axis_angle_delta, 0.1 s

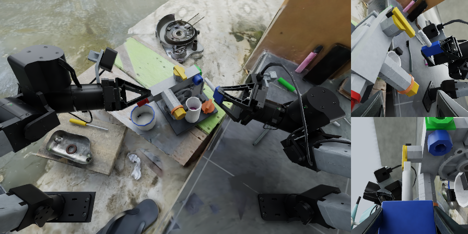R 269 -120 327, 41 91 -2, 0 -2 -100, 45. L 262 79 347, 26 -91 -31, -41 -40 82, 50. Camera 54 0 692, 39 0 -92, 0 -100 0

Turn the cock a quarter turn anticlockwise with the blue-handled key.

right position: 0.5 -0.9 -3.1; rotation: -0.51 0.37 0.77 3.1; gripper: 0.0
left position: -0.7 2.5 -1.3; rotation: 0.66 -0.69 -0.29 24.3; gripper: 5.0
